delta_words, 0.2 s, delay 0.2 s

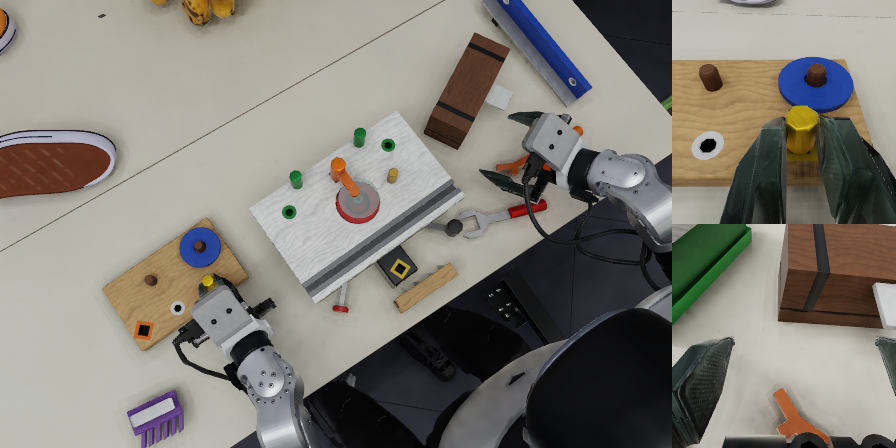R 233 716 295, -69 54 49, 48 -16 86, 82. L -161 730 106, -55 38 74, 80 -1 60, 16. Camera 771, 1 97 25, 100 -1 0

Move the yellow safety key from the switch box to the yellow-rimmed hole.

R right 0 L down 2 near 1 open 12
